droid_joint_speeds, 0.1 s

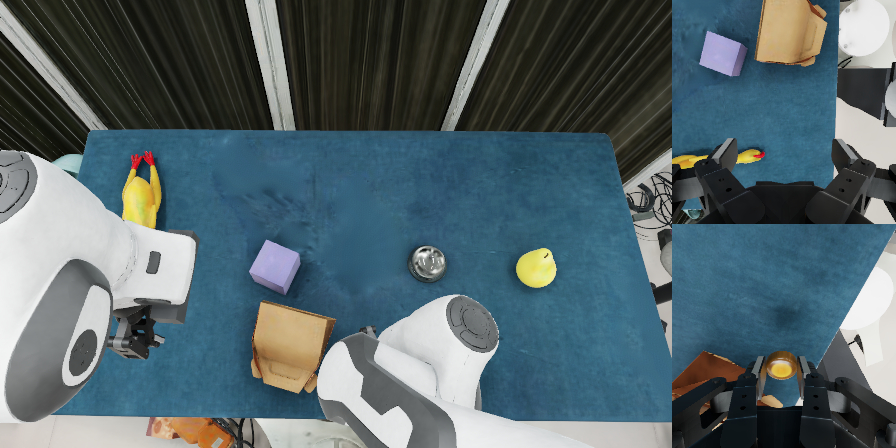R joints 17 -4 19 -163 57 155 10, 274 -24 74, -12 34 -93, -95 -31 1, 28. L joints -1 -40 0 -153 0 113 45, 335 246 310, 0 1 -100, -100 2 0, 85. Camera 215 13 890, 38 2 -92, 4 -100 0

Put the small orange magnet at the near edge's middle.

[0.09, 0.28, 0.08, 0.09, 0.36, 0.20, -0.25, 1.00, 0.00, 0.00, 0.00, 0.00, 0.00, 0.00, 0.00, 0.00]
